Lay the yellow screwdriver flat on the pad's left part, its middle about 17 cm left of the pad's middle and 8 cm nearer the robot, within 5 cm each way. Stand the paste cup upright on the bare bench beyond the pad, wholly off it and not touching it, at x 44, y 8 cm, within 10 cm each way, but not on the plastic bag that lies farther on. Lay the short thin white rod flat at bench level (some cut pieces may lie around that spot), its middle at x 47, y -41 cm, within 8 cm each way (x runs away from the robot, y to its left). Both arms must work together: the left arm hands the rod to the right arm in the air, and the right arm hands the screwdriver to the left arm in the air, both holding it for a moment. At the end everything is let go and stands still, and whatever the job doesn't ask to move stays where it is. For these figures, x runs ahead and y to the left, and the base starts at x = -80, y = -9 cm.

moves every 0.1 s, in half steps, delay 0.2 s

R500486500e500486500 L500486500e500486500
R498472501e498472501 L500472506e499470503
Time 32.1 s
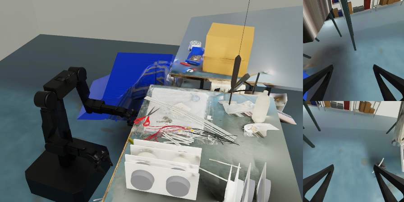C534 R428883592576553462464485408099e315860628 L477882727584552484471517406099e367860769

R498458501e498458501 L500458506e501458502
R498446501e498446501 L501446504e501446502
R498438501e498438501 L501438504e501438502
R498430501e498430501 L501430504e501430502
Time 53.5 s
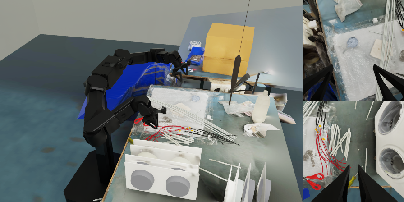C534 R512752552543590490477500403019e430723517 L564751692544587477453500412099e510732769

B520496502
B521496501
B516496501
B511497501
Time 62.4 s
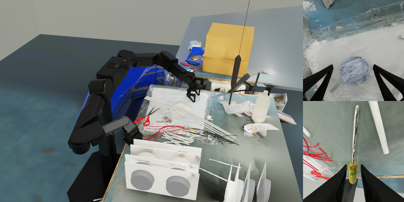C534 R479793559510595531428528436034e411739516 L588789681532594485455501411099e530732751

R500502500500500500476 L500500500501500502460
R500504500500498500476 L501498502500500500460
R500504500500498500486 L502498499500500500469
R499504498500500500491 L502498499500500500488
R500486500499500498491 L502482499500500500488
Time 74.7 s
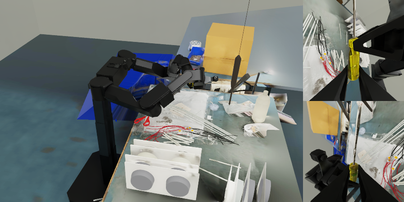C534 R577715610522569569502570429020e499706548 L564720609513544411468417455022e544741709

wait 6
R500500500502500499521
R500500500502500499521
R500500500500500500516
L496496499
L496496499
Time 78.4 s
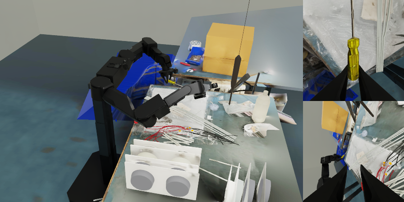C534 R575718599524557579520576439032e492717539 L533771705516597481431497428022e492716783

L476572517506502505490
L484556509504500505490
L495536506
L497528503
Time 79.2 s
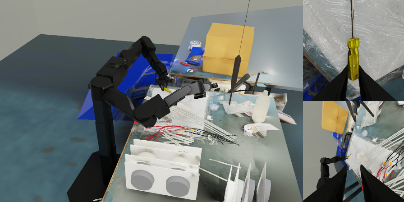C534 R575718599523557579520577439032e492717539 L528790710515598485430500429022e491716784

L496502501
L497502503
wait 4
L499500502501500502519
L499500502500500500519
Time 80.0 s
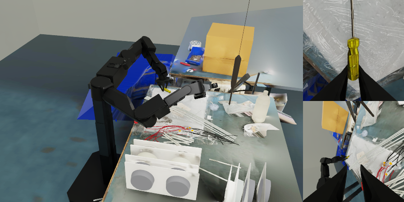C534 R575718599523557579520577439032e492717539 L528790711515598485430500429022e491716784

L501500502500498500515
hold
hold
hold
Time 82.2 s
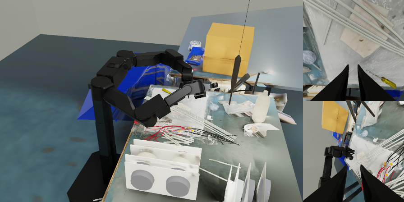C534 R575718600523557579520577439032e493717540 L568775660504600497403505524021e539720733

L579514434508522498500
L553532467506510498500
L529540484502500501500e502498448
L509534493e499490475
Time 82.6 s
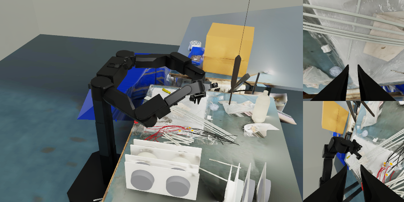C534 R575718599523557579520577439032e493717540 L583776644506600503414504551021e546715706

L511520509505500496500
L510498497
L503498495
L502494493
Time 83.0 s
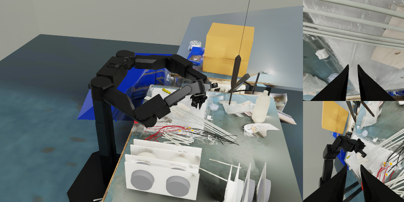C534 R575718599523557579520577439032e493717539 L585784643505600504414502551021e546716700

L500492492e498486494
L500494492e498486494
L502492499
L505484495
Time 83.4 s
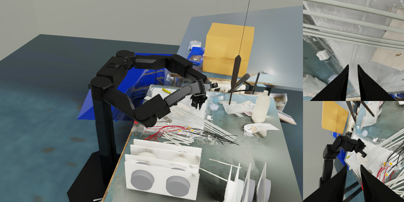C534 R575718599523557579520577439032e493717539 L585786643504600503414502551021e546716699

L505484495
L505484495
L505484495
L505484495
L505484495
L505484495
L505484495
L503488495
L501494498
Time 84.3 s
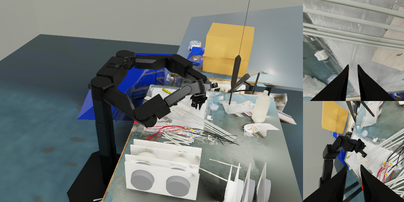C534 R575718599523557579520577439032e493717539 L585785642505600503414503551021e546716699

hold
hold
L500504500
L500510500
L498510499
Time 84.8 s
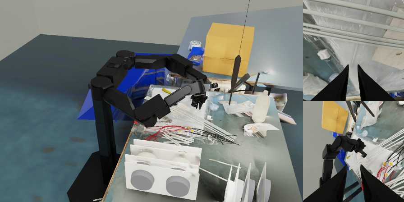C534 R575718599523557579520577439032e493717539 L586784642506600503414503551021e546715699

L497510497
L497516497
L495518497
L493520498
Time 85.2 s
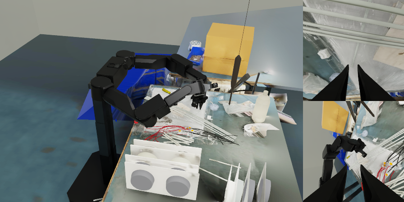C534 R575718599523557579520577439032e493717539 L586785642507600503414504552021e546716699

L495520497
L495516497
L495516497e501502496
L497518497e501502496
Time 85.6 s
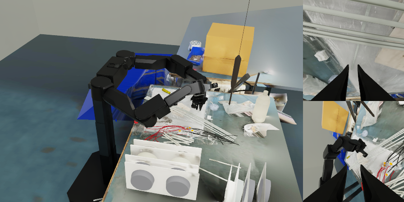C534 R575718599523557579520577439032e493717539 L586788643507600504414504552021e546717698

L499514504
L498514501
L498516501
L496516501
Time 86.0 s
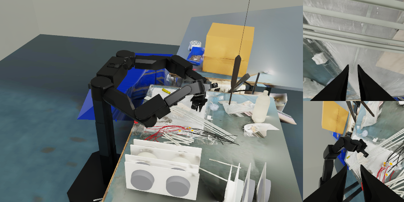C534 R575718599523557579520577439032e493717539 L586789642506600502414504552021e546717698

L494520500
L496522499
L493520498
L500500500500500500500
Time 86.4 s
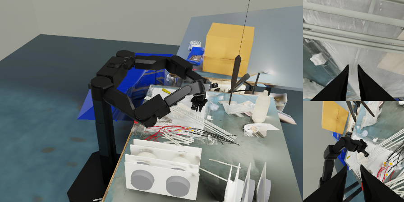C534 R575718599523557579520577439032e493717539 L587791642507600503415504552022e546718697

L500500500
hold
hold
hold
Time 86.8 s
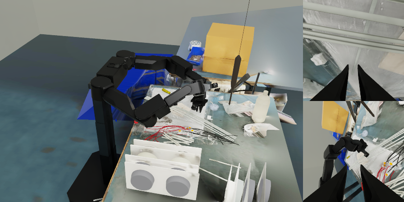C534 R575718599523557579520577439032e493717539 L587791642507600503415505552022e546718697

hold
hold
hold
hold
hold
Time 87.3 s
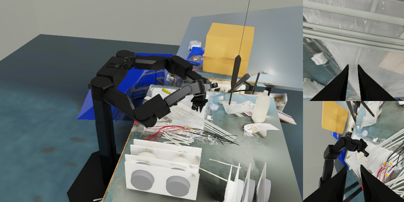C534 R575718599523557579520577439032e493717539 L587790642507600503415505552022e546718697

hold
hold
hold
L498500501500500500478
L498500501500500500478
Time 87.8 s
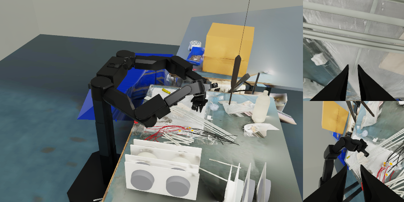C534 R575718599523557579520577439032e493717539 L587791642507600503415505552022e546718697

L498500501500500500491
hold
hold
hold
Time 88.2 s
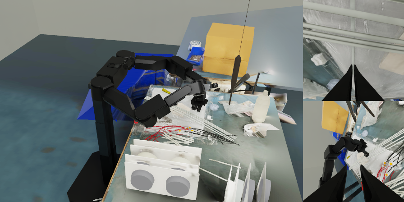C534 R575718599523557579520577439032e493717539 L587791642507600503415505552003e546718697

L501498512502496499497
L503496524502490499497
L502496537500484500497
L508498558502480499497
L507498562501478502497
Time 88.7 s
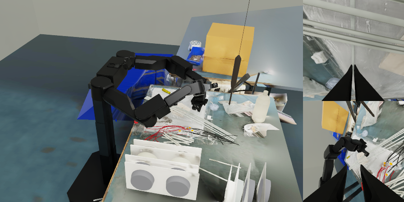C534 R575718599523557579520577439032e493717539 L588790644508600503411506545003e546718700

L506496559501478502497
L506496557500480500497
L506498557500478500497
L504496557501478502497
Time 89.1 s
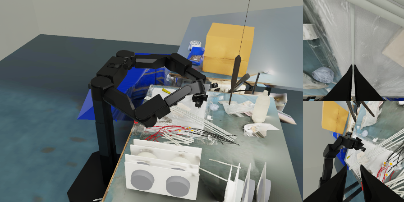C534 R575718599523557579520577439032e493717539 L590790656507600505405506529003e546718710

L504494557501478502497
L500472544501478502497
L497452532501480502497e491450527
L492414508497476503497e489426520
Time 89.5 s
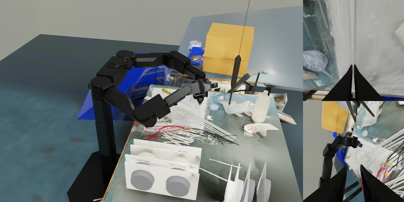C534 R575718599523557579520577439032e493717539 L591790665505600506401504514003e545717717

L493376496494468502497
L484380473485462506497
L470404459477458515497
L466418447474458518497e486442508
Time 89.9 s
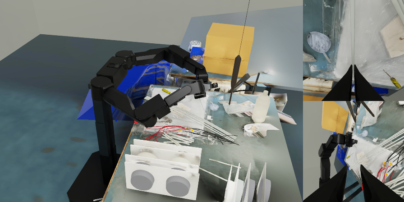C534 R575718599523557579520577439032e493717539 L589772666497600501401498485004e543706722

L466420445474458518497e485438504
R503500510502502501500 L473418456481456514497
R505502519507504502500 L463428448476458519497
R509508539512506505500 L461430449474458520497
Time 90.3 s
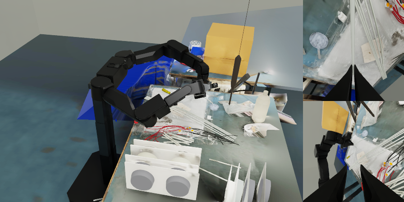C534 R575718599524557579519577439032e493717540 L583758655486597480415478453004e540698724

R510512551514508506500 L462422446474458518497
R509514562516508506500 L461412444473458516497
R510510564518510505500 L461414444473458514497
R507508554514508506500e523556531 L463422450475464513497e498520523
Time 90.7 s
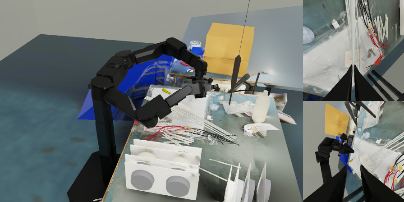C534 R579721607529550582511583445032e496722543 L576748644482589458442456432004e539696727

R504506545512504505500e522556533 L465428456477468513497e504536520
R505500538513504501500 L470448459478476510497
R501500527509504502500 L470470473486484510497
R500494515506502500500 L479470479490490507497e508534500
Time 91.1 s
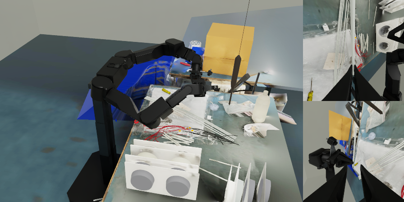C534 R581724616532545584504587452032e499730548 L572736635488580441466441427003e539699730

R498496515504500501500e509524516 L480476481491496505497
R498500515504500501500e509526516 L489484482494496500497
R500500515 L485484485
R498498507 L487486489e506524492
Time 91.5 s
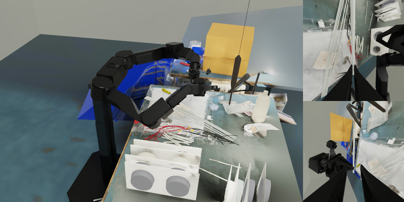C534 R582724619533542584503589454032e501733550 L570732633490576436475436427003e540705730

R498492501 L489492491e506524492
R498492501 L488494487
R498494501 L490492493
R498492501 L492492494
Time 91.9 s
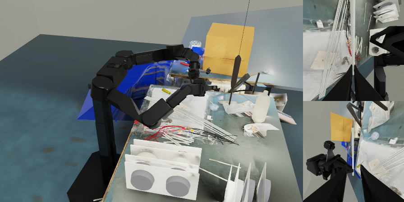C534 R582724619533542585503589455032e501734551 L570732633490576435475435428003e541708730

R498492501 L492492494
R498494501 L492492494
R498494501 L492492494
R498494501 L493494496
R498492501 L495496497
R498494501 L498496499
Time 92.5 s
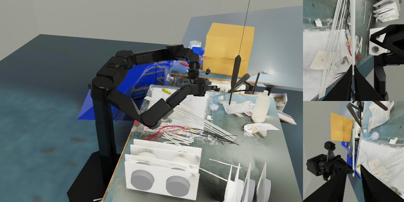C534 R582724619533542585503589455032e501734551 L569732632489576435475435428003e541708730

R498494501 L498496499
R498494501 L498496499
R498494501 L500496500
R498494501 L500496500
R500496500 L500496500
L500496500
L500496500
L500496500
L500496500
L500494500
L500496500
L500496500
L500496500
L500496500
R503504510
R508508521 L500496500
R511516538
R515526546
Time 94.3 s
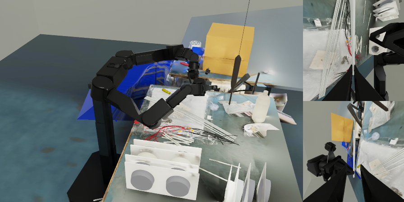C534 R582724620533541585503589455032e502735552 L569731632489575435474435428003e541708730

R515530537
R516534527
R513528517e508516521
R510524514e507514519
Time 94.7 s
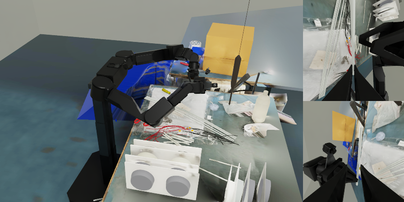C534 R584725629533540586505590457032e505736557 L569731632489575435474435428003e541708730

R506518513
R505512505
R506510498
R506510498
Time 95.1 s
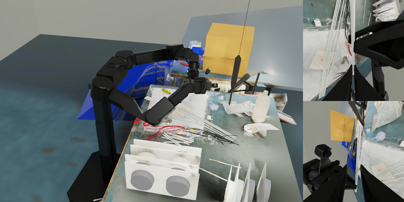C534 R585727631532541585504589456032e506737559 L569731632489575435474435428003e541708730

R506510498
R504510499
R504510499499502502468
R504510499498502501468
R504508499498502501482
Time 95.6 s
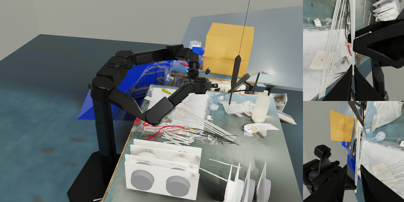C534 R585728631532541585504590456018e506738559 L569731632489575435474435428004e541708730

hold
hold
hold
hold
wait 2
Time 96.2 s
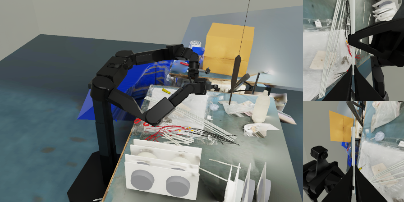C534 R586729631533541585503589455004e506738559 L569731632490575435474435428003e541707730

hold
L500500500501498502523
L500500500501500502523
L500500500500500500518
hold
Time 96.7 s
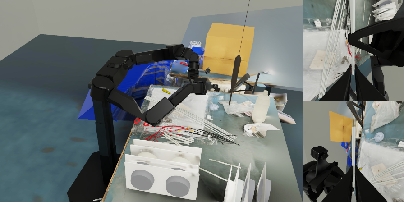C534 R586729631533541585503589455004e506738559 L568731632489575435474435429023e541707730

hold
hold
hold
L505488511
L506474521
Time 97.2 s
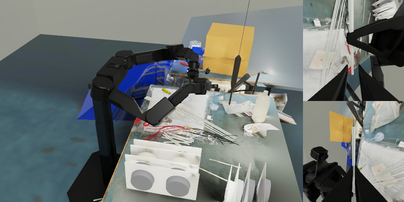C534 R586729631533541585503589455004e506738560 L568731632489575435474435429025e540707730

R494494485 L515454552e490502530
R490490472 L522434579e482498547
R488498437490500501497 L530446600493492498500
R491506401482500503497 L531474610498494499500
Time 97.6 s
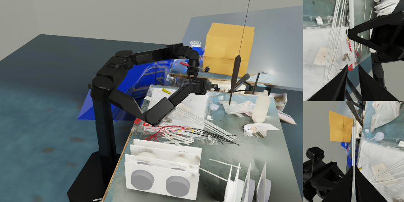C534 R585729631532542585503589455004e505737558 L568724639487576436473435429025e539707734

R501530371466500503497 L529486596499494498500
R509544364455500504497 L527486573499492498500
R513560361453500509497 L520492548501494498500
R512566359453500509497 L519492538501494498500
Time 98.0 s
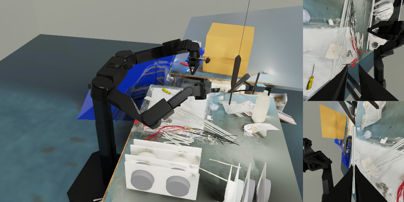C534 R583734612527559576504578438004e501732550 L571722656487575435474434430025e534707745

R513564355453502509497 L517494531501494498500
R509560356455502509497e486436479 L518494528499492498500
R509556356455502509497e490436486 L516494520500494500500
R507554348453502509497 L515494515
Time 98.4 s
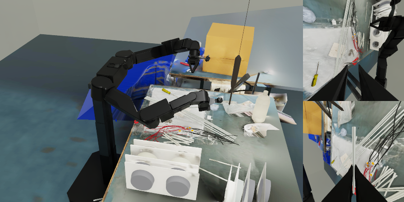C534 R584747591521580556505557418004e499724546 L572721659487575435473434430025e532707747

R508558350453504509497 L516496512500494500500
R504562353455504511497 L514494513499494498500
R504566366457502510497 L514496513
R508566379460502507497e527484538 L514496513
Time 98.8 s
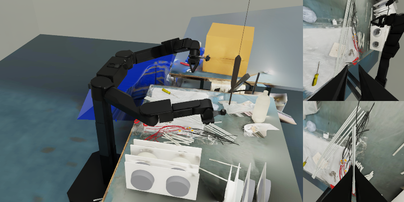C534 R585762561514596523507522403004e500716547 L572721660487575435473434430025e532707748

R506582417473502506497e530504541 L512496513
R501594437481504505497 L512496513
R498592465490504503497 L512496513
R491592484495506505497 L512496511
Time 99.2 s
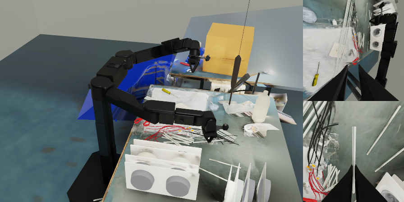C534 R587776544513599502509501400004e504717553 L572721660487575435473434430025e532707748

R493556491 L512496511
R498528492 L511496509
R500518494 L511496509
R500518494 L511496509
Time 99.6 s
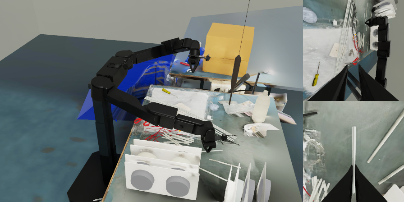C534 R586790543510599500507500400004e507723558 L572721660487575435473434430025e532707748

R496520495 L511496509
R495518495 L511496509
R496508493 L511496509
R498502492e506500513 L508496506
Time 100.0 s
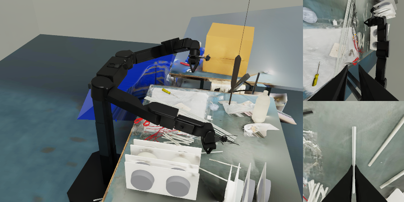C534 R587792543511599500507499400004e508724560 L572721660488575435473434430025e532707748

R498500494e506498513 L503496503
R501496498
R501494498
R502494499
